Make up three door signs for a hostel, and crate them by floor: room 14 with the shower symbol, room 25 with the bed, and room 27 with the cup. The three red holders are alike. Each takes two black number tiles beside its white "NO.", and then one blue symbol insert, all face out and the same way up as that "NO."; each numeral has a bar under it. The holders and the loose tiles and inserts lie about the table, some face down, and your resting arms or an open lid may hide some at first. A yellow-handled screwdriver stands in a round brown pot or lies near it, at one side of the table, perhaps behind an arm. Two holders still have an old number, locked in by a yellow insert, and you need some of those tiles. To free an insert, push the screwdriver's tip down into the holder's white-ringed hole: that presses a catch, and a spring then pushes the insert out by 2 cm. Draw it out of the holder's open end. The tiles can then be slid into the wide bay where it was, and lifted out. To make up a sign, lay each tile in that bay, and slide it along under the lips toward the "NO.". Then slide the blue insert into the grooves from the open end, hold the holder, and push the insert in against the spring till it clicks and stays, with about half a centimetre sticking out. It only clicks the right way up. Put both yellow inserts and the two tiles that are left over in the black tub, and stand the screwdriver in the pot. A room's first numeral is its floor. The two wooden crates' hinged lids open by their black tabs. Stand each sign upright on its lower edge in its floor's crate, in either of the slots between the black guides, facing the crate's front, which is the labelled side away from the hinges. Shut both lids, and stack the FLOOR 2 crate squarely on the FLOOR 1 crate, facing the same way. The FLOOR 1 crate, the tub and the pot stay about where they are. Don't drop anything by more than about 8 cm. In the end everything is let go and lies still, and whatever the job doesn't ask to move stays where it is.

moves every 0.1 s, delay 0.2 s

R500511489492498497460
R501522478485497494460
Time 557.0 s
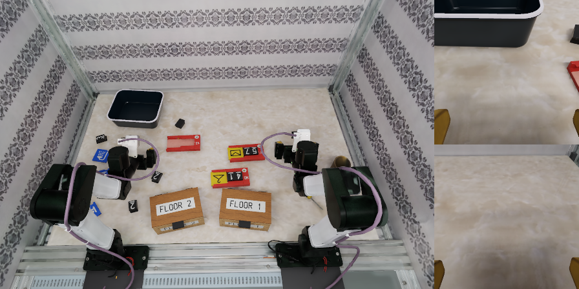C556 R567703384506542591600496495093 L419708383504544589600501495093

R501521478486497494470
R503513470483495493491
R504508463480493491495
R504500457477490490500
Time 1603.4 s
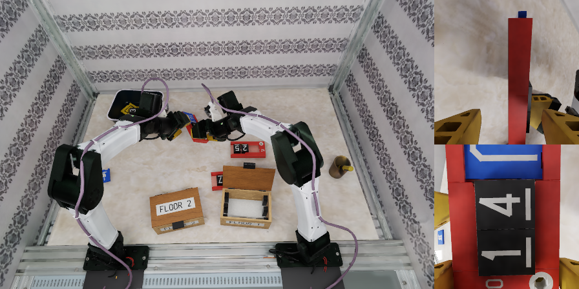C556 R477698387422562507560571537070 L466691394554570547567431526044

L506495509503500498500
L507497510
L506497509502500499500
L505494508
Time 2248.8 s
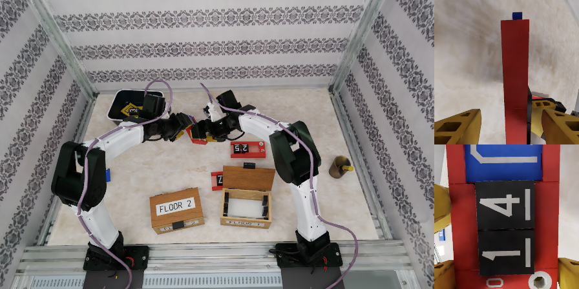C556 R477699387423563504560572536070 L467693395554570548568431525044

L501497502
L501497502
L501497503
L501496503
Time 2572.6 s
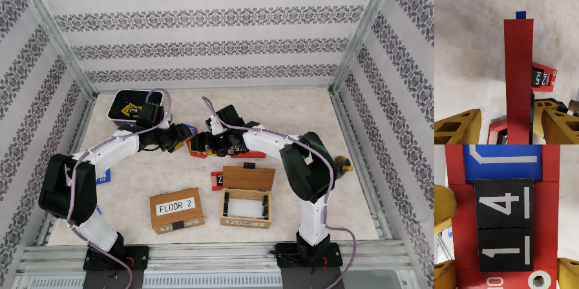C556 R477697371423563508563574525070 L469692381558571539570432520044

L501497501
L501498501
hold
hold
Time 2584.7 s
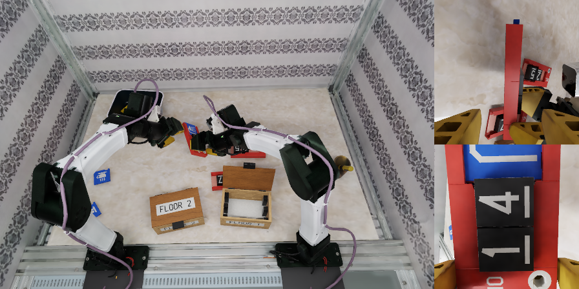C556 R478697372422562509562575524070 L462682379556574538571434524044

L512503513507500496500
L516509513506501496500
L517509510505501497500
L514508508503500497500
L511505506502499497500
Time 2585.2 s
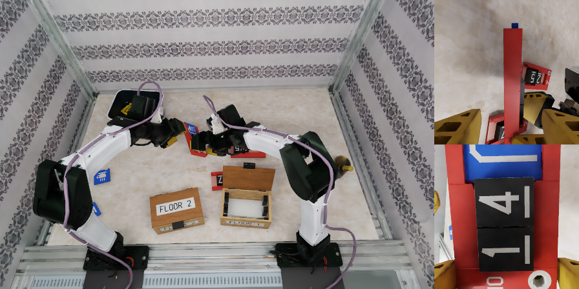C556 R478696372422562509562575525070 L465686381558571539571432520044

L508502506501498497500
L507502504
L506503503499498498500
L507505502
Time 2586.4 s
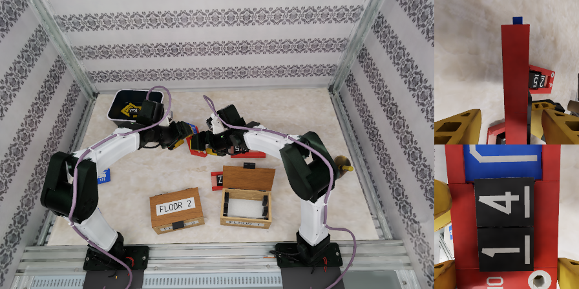C556 R478696372422562509562575525070 L469691383559571540571431518044

L502499500
hold
hold
hold
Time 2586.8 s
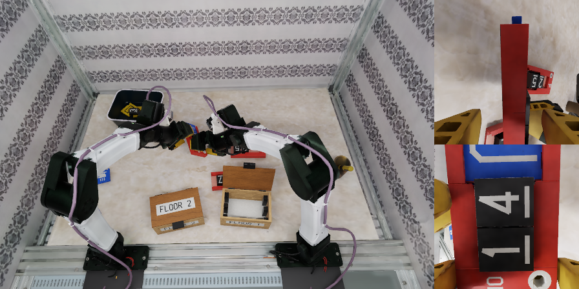C556 R478696372422562509562575525070 L469691383559570540570431519044

hold
L500500500500500500464
L500500500500500500464
L500500500500500500481
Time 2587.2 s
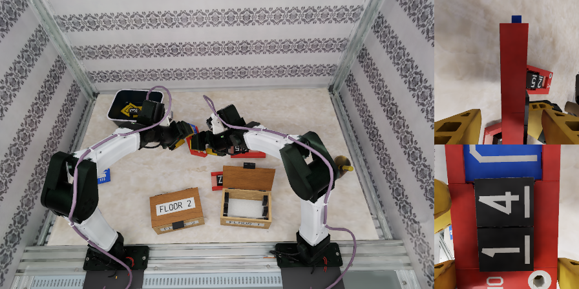C556 R478696372422562509562575525070 L469691383559570540569431520027

L500501500500500500493
L500500500500500500493
L500500500500500500493
hold
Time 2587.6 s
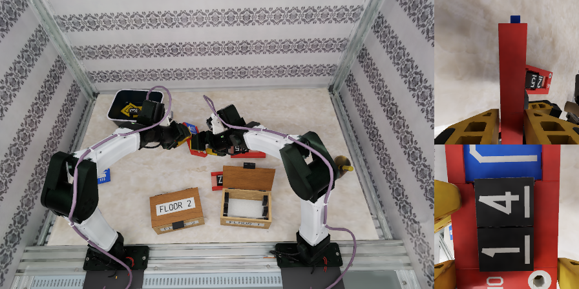C556 R478696372422562509562575525070 L469691383559570540569431520016

hold
R501500500500500500522
R500499500500500500522
R501500500500500500515
R502503498 L501496501
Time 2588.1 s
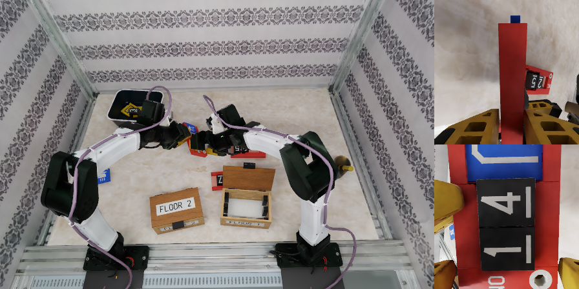C556 R477696373422561509561575525090 L469692383558571539570431521016

R502504497 L501494501
R502504497 L501494501
R511501495497499499500 L501494501
R519499492496499498500 L501494501
R528491491497499497500 L501494501
R534486491497500497500 L501494501
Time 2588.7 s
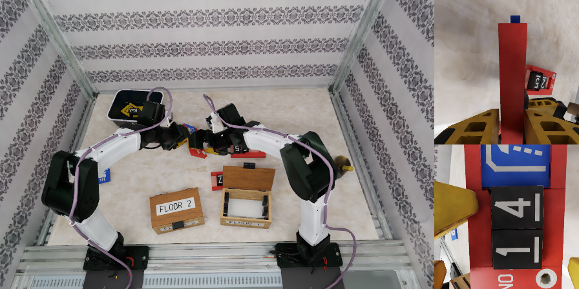C556 R477695373421561509561575526090 L469692382558571539570432521016

R534484491498501497500 L501495501
R528491489497501497500 L501495501
R524498487497502496500 L501495501
R521503487498503496500 L501495501
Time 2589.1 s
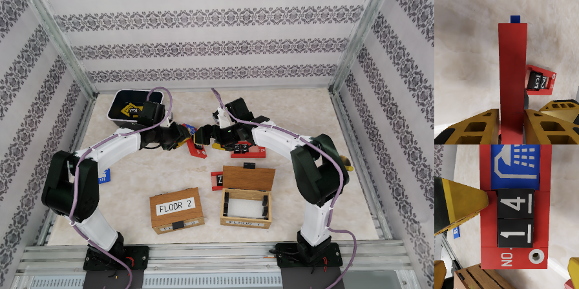C556 R485688374421560513561574528090 L469692382558571539570432521016

R518505489498503496500 L501495501
R512507492498503496500 L501495501
R507509495498502496500 L501495501
R505513495497502496500 L501495501
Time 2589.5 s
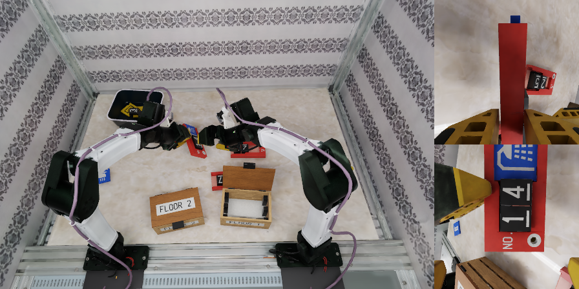C556 R487686371421561513561574529090 L469692382558571539570431521016

R503514496497502496500 L501495501
R501516496497502496500 L501496501
R501516496497502496500 L501496501
R502516496497502496500 L500496501
R503516498497502497500 L500496501
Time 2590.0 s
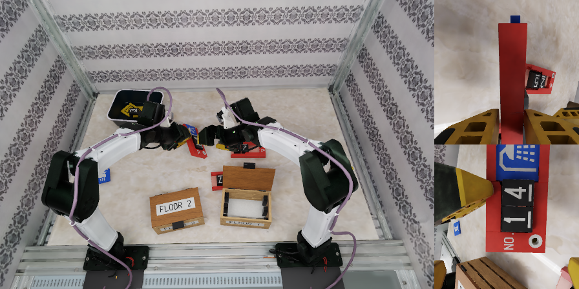C556 R487686371422561513562573529090 L469692382559571539570431521016

R504516499497503497500 L500496501
R504516498497503497500 L500497500
R504516498496503496500 L500498500
R504513498497502497500
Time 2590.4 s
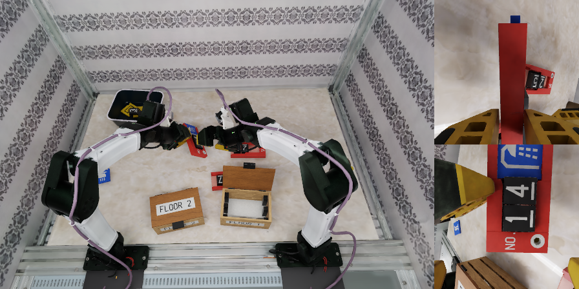C556 R486687371422561513562573529090 L469691383559571539569431520016

R502508500498501498500
R502508499498501498500
R501506500
R501506499
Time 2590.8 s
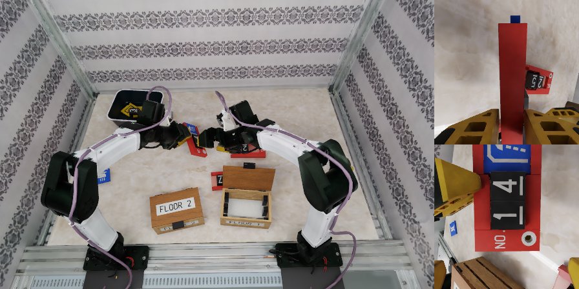C556 R487689371423562514563572527090 L469691383559570540569431520016

R500505499
R500504499
R500502499
hold
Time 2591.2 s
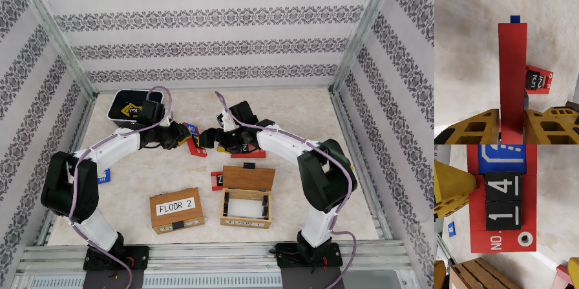C556 R487690371424563513564572526090 L469691383559570540569431520016

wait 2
R493502501498499502500
R486504503497499503500
R481506505497498503500
R479501507499498504500
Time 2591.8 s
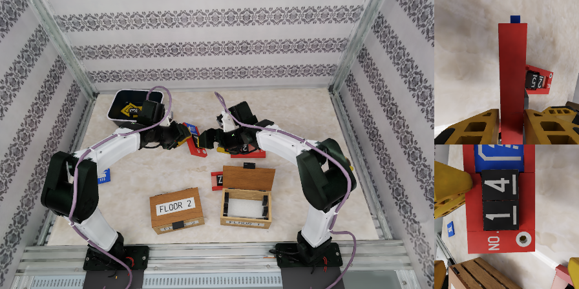C556 R487693370424564512565572524090 L469691383559570540569431520016

R479492510502498506500
R481485512504498507500
R484483512505499507500
R484486509504498506500
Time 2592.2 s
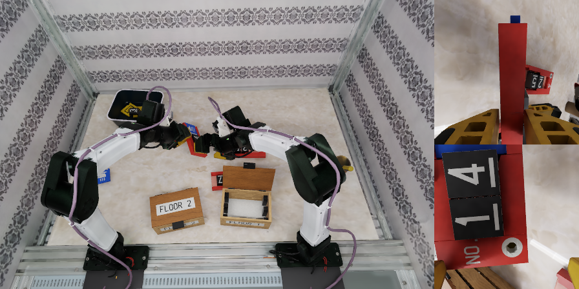C556 R484698370425566508566572521090 L469691383559570540569431520016

R484489506504498505500
R483492505503497505500
R482494504503497504500
R483494503503497504500 L503500499
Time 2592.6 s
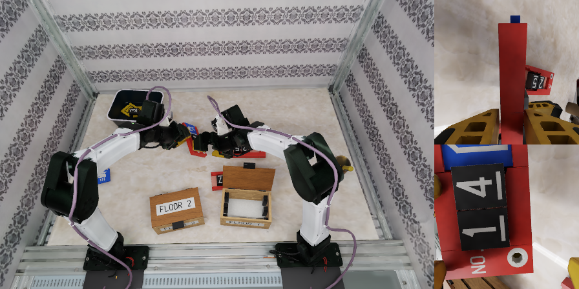C556 R482698371424565509565573521090 L469691383558571540570431520016

R485493502503497504500 L504499499
R486493502503497504500 L505498499
R486493501503497504500 L505498499
R487493501502497503500 L505498499
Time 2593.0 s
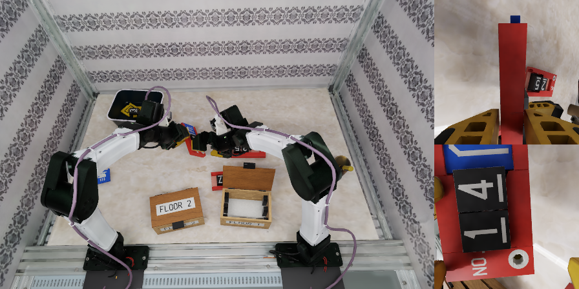C556 R481698372424564509565573521090 L468691383557572540570432521016

R487493500502497503500 L505498499
R488494500502497503500 L505498499
R492495499501498502500 L504499500
R500491505502500503500 L496502502
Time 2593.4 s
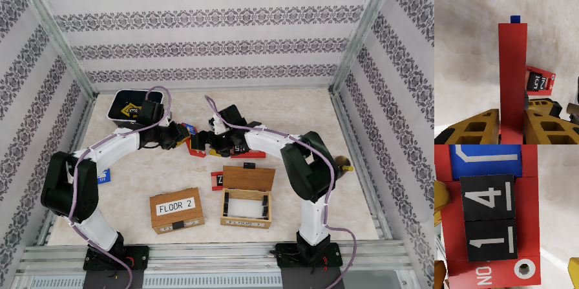C556 R477699371423564507564574524090 L470690382560570539569430519016

R504489509502502503500 L491504503499497503490
R504490507502502502500 L491505503499497504490
R505492506 L492505503499498504490
R504493504 L493504502499498503490
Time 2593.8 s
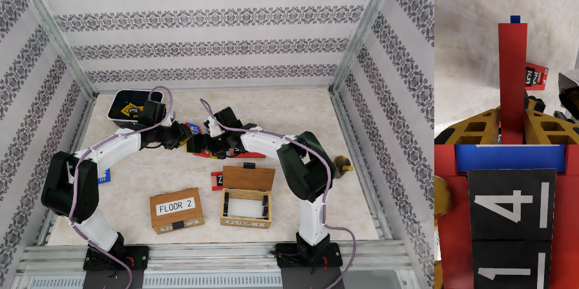C556 R476698370423563507562574525090 L472690382562569538568429518016

R502494502 L494504502499498503490
R500494500 L494504502499498503490
R500494499 L495503501
R500494499 L497502502
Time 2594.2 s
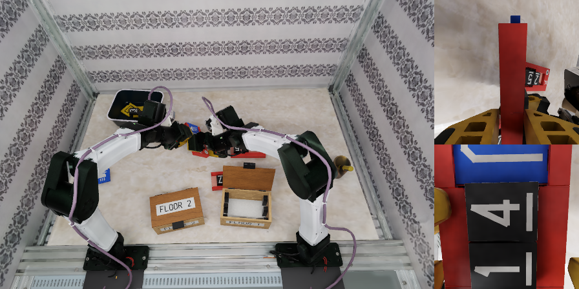C556 R477698372422563508563574524090 L471690382561569538569430519016

R500494499 L499500502
R500494499 L500500501
R500495499
R500498499
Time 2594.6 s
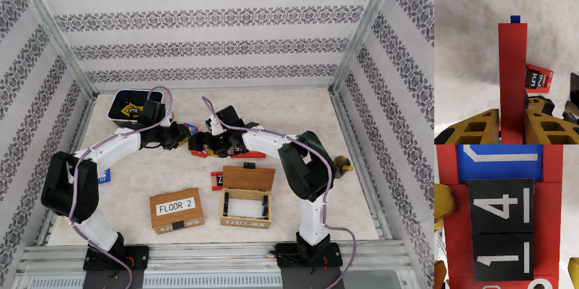C556 R477698372422562508562574524091 L470691382559571539569431520016

hold
R500502499
R500503500
R501503500
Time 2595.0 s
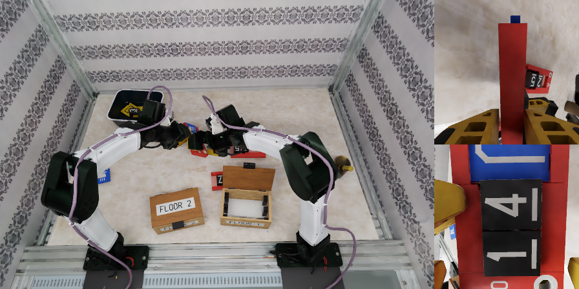C556 R477696372422562509562575525091 L470690382559571539570431520016

R501502500
R500503500
R500502499
R500502499
R501502500
R501502500499500500469
R501502500499500500469
R500502499499500500484
R498500499499499501490
R498500499499499501490
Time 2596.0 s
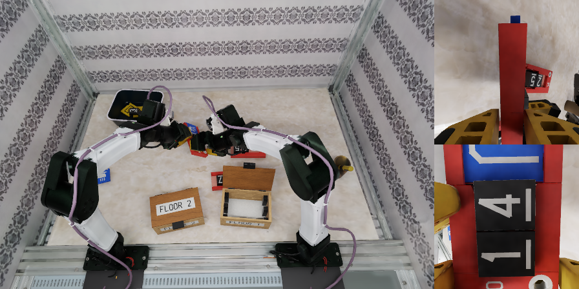C556 R477697372423563509563574524070 L470690382559570539569431520016

R499500499499499501490
hold
R498500499
R498500499 L500502500500500500522
R498500499 L500502500500500500522
L500502500500500500517
R500502501 L499503498
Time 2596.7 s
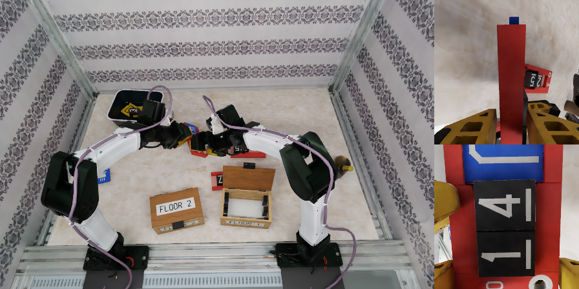C556 R477696371422562508562575524070 L470690383560570540569430519036

R500502502 L499504497
R501502502 L499504497
R507499503 L492502490496501502500
R513496503 L485499483494501503500
R510496502 L476490477493500503500
R505495501502500500490 L473480474493500502500
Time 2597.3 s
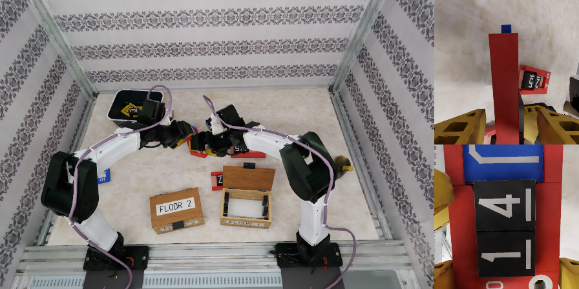C556 R478696371422562507561575523070 L469690383559571539570431519037

R501495500503500500490 L474473472494500502500
R501494501503500500490 L482479477495501501500
R498497501503500500490 L491479485497501500507
R496499501503500500490 L496476494499500499507
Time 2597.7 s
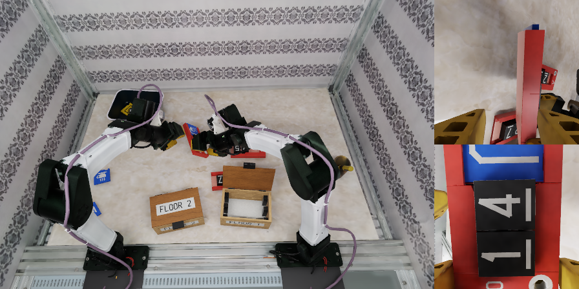C556 R478696372422562507561576523070 L461687378556574537571434524037

R495501501 L496471499
R495502502 L497470502502499499500
R495501502503501500490 L500477500
R495502502503501500490 L504485498501501499500
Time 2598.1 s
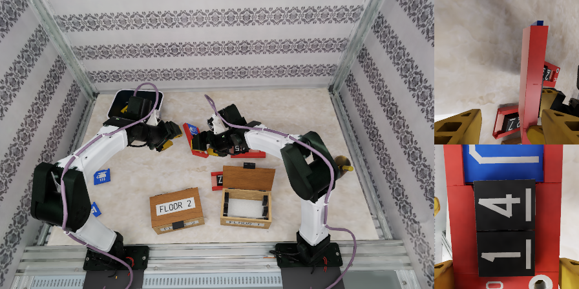C556 R478696372422562507561576523070 L460685378555575536572435526043

R495502502 L506490498
R496502502503501500490 L508492499
R497502503 L508494501
R497503502 L508494502501501499500
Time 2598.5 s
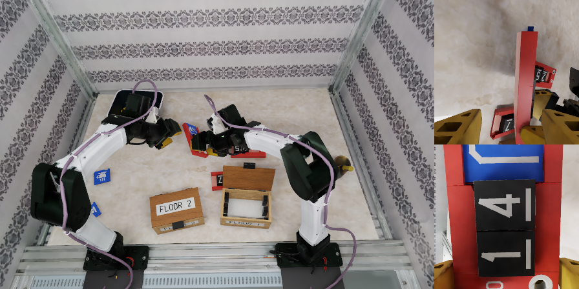C556 R478696372421561507561576523070 L460683378555575537572435526043

R498503502 L508494502
R499504501 L506494502
R501505501 L506493502
R502506500 L506492502
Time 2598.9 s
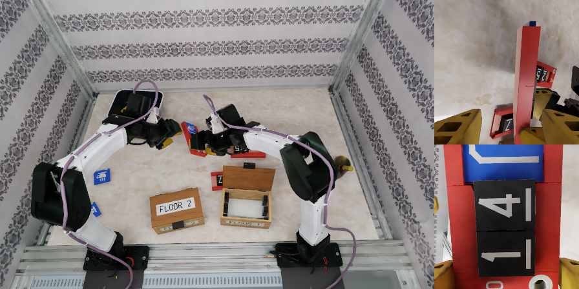C556 R477695372421560509560576525070 L460684378555575537572435525043

R503506499 L506493502
R502505498 L505493502
R502503499 L504494502
L502496502
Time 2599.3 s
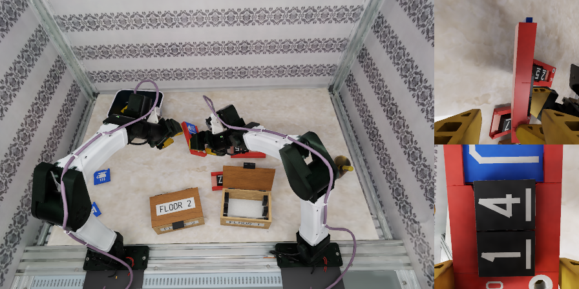C556 R477697372421561509561575525070 L461683378556575537572435524043

L501498501
hold
hold
hold
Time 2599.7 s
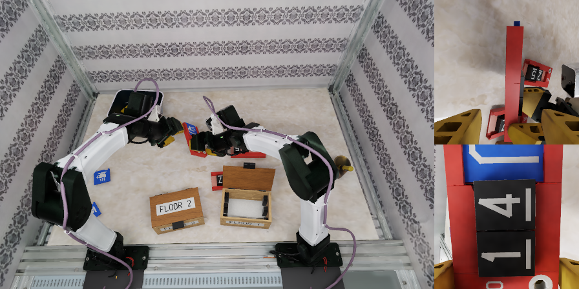C556 R477697372421561509561575524070 L462682379556574537571434524043

L506502505503500498500
L512504511506501496500
L515510511506501496500
L514517507503501497500
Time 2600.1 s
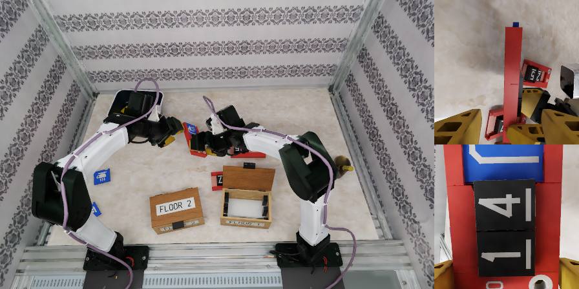C556 R477697372421561509561575524070 L463681380557573538571433523043

L511522501
L508521499499501500500
L504517498
L502516497
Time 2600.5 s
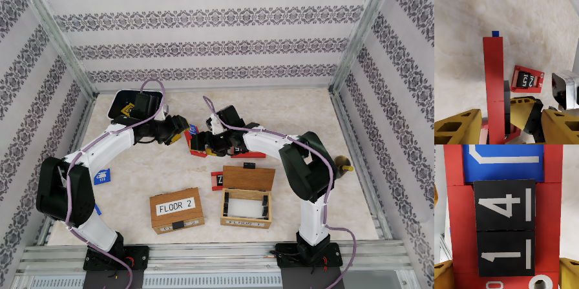C556 R477697372421561509561575524070 L468684383559569541569430519043

L501518496498500501500
L501521496496500502500
L501522496496500502500
L500521495496500502500
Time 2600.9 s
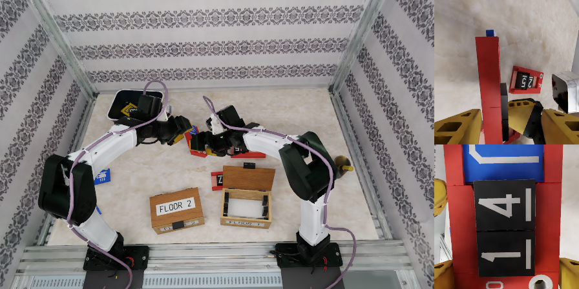C556 R477697372421561509561575524070 L470685384560569541569429518043

L499515496
L498513496
L497512495
L497512495
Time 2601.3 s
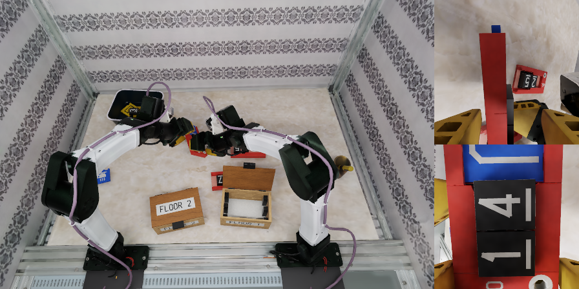C556 R477697372421561509561575524070 L470687384560570539569430519043

L497512495
L497512495
L497511495
L498508497
L499503499
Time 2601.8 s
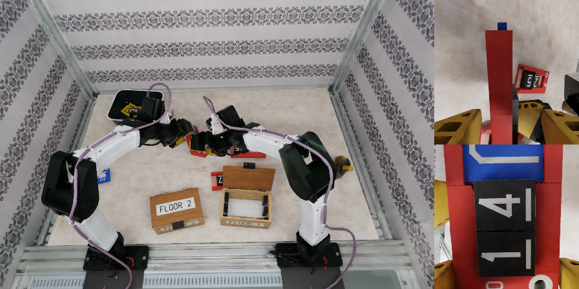C556 R477697372421561509561575524070 L470689383559571538569431520043

hold
hold
L500501500500500500464
L500501500500500500464
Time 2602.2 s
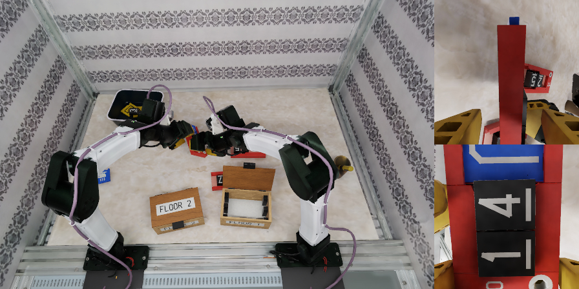C556 R477697372421561509561575524070 L470690383559571538570431520043

L500501500500500500482
L500500500500500500493
L500500500500500500493
L500500500500500500493
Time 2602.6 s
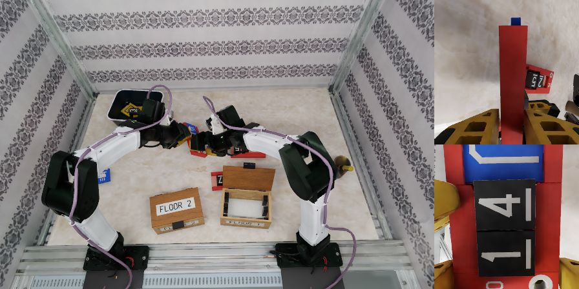C556 R477697372422561509561575524070 L469690383559571539570431520016

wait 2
R500499499500499500522
R500499499500499500522
R500500500500500500515
R500500500 L501495500
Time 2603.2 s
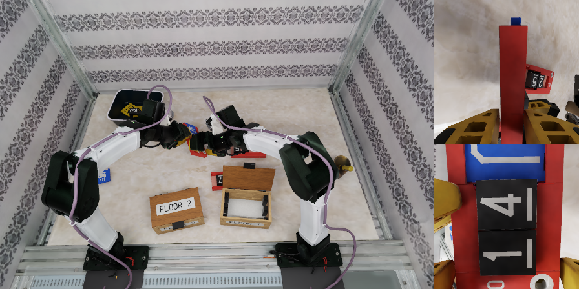C556 R477697372421561509561575525083 L469691383558572538570432521016

L502494500
L501494501
R510497498498500498500 L501494501
R519495495497500497500 L501494501
R527487493498500497500 L501494501
R532478494 L501494501
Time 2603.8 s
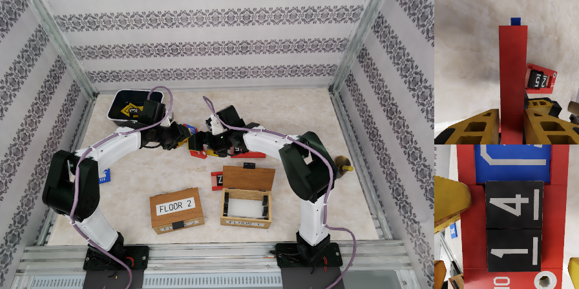C556 R478697371422562507562575525091 L469692382558572538570432521016

R530472493501500499500 L501494501
R523475492 L501494501
R518482491502501499500 L501494501
R515486491503502498500 L501495501
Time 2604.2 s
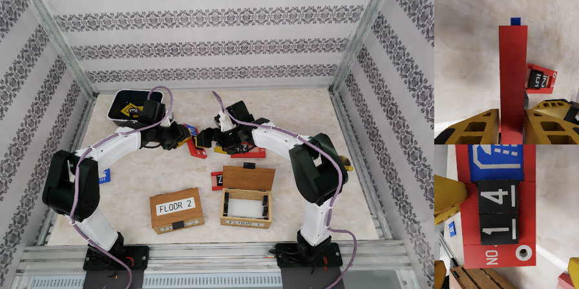C556 R485692373423563509563574524091 L469692382558572538570432521016

R513488493504503498500 L501495501
R508491496503502499500 L501495501
R503497498502502498500 L501495501
R500502499501502498500 L501495501
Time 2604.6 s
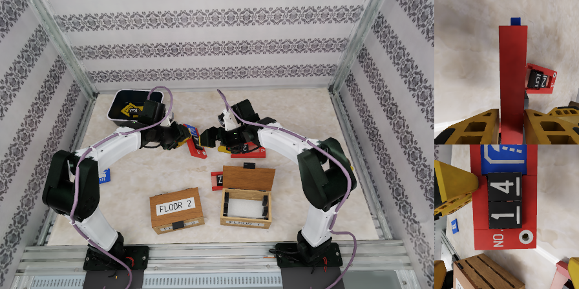C556 R488688370422562511562574525091 L469692382558572538570432521016

R498504498 L501495501
R497505499 L501495501
R496506500 L501495501
R496503501 L501495501
R498503502 L501497500
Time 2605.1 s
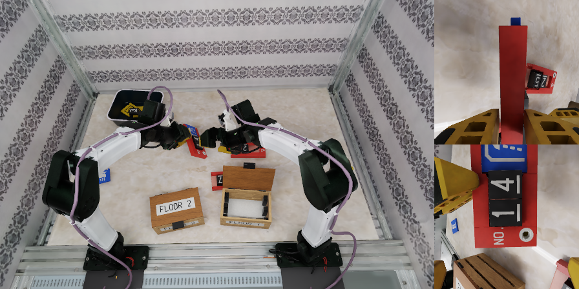C556 R488689370423562511563574525091 L469692382558572538570432521016

R499504502
R499504502
R499504501
R499503501
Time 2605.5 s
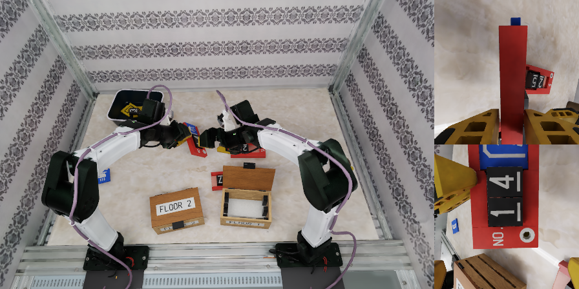C556 R487689370423562511563573525091 L469690383558571539570432520016

hold
hold
hold
hold
